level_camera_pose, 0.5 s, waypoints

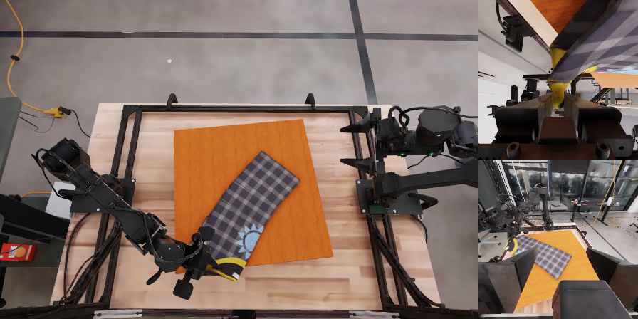R 261 650 330, -94 33 13, 13 0 99, 80. L -63 863 53, 77 56 -30, 32 6 94, 12. Camera 1024, 0 91 41, 100 0 0
R565662332406533513513500599080 L484716263577556470532506594012

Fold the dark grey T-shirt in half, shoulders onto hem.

R565662332406532513514500599080 L484693276565554447552519583000
